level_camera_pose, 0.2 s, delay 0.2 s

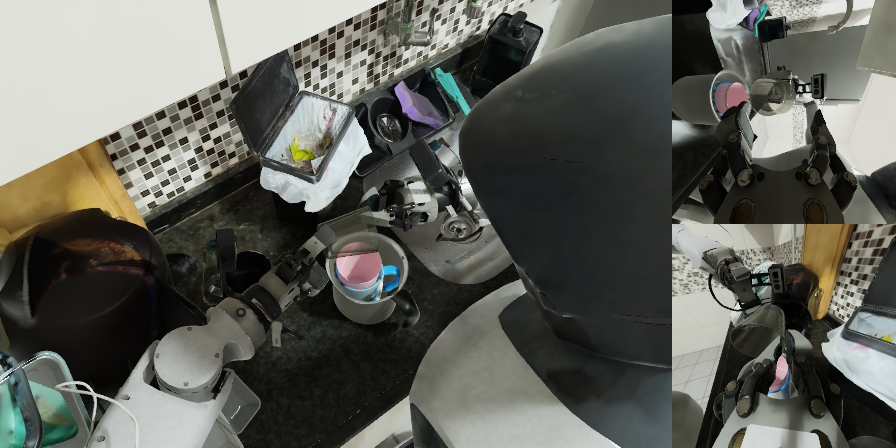R 40 733 455, -95 -2 -31, -31 7 95, 5. L -20 708 380, 64 16 76, 17 -98 6, 81. Camera 1107, 0 86 51, 100 0 0
R510683364405498469469507595005 L495677345564516576517402506081

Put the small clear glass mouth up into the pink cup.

R509681363419553474470501595000 L481659333563516576517402506082
